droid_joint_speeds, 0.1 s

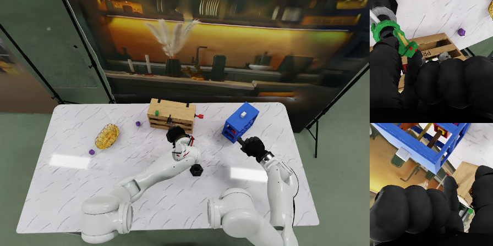R joints -119 -51 115 -98 -94 -32 -36, 393 -378 177, 34 43 -83, -84 -26 -48, 34, tips -5 -123 194, 0 -178 195, 10 -130 121, 20 -128 110, 29 -125 98. L joints 61 -91 -31 -95 127 37 -89, 435 -25 171, 2 1 -100, 86 51 2, 19, tips -37 141 182, -37 181 182, -16 137 116, -2 136 108, 9 134 100. Camera -108 -41 1298, 50 -2 -87, -4 -100 0

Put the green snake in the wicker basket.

[0.00, 0.00, 0.00, 0.00, 0.00, 0.00, 0.00, 0.60, 0.000, 0.000, 0.000, 0.000, 0.000, 0.000, 0.000, 0.000, 0.000, 0.000, 0.000, 0.000, 0.000, 0.000, 0.000, 0.08, -0.04, -0.08, 0.00, 0.02, -0.10, 0.11, 1.00, 0.000, 0.000, 0.000, 0.000, 0.000, 0.000, 0.000, 0.000, 0.000, 0.000, 0.000, 0.000, 0.000, 0.000, 0.000]
